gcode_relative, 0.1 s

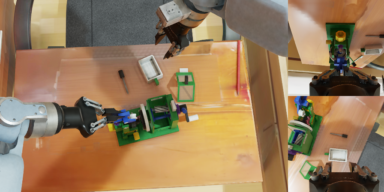R 541 -71 126, -3 28 -96, 89 44 10, 43. L 366 40 138, 16 -78 -60, 98 20 0, 8. Camera 102 -2 1099, 31 -2 -95, -5 -100 0

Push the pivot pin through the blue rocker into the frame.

T2 G91 G1 X-0.1 Y0.6 Z-1.4 A0.0 B0.0 C0.0 S0.0
